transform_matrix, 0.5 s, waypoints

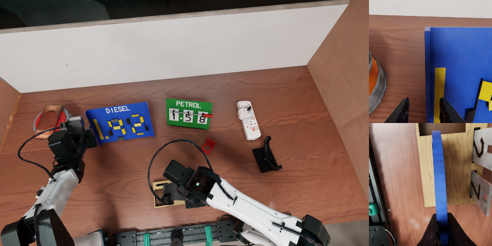R 137 -67 139, 3 10 -99, 100 3 4, 7. L 429 332 148, 87 4 -50, 5 -100 0, 24. Camera 49 -50 878, 45 -3 -89, -10 -99 -2
right matrix: -0.032 0.999 0.032 0.137 0.994 0.028 0.102 -0.067 0.101 0.035 -0.994 0.139; gripper: 0.007
left matrix: 0.496 0.048 0.867 0.429 0.025 -0.999 0.041 0.332 0.868 0.001 -0.496 0.148; gripper: 0.024

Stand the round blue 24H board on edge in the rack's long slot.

right matrix: -0.038 0.996 0.075 0.133 0.986 0.025 0.168 -0.070 0.165 0.080 -0.983 0.129; gripper: 0.000
left matrix: 0.497 0.053 0.866 0.430 0.029 -0.999 0.045 0.332 0.867 0.002 -0.498 0.148
